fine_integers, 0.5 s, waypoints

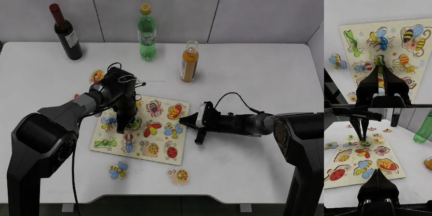R 361 -78 17, 24 85 -46, 96 -27 0, 0. L 347 103 33, -11 0 -99, 98 -19 -11, 11. Camera 9 -3 847, 44 0 -90, 1 -100 1
36146,-7786,1724,-17952,-13647,-10849,0,34701,10332,3292,-23722,-19504,1319,1111

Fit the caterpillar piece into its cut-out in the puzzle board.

35933,-8123,975,-18226,-13711,-10631,0,34684,10319,2288,-24083,-18937,1306,0
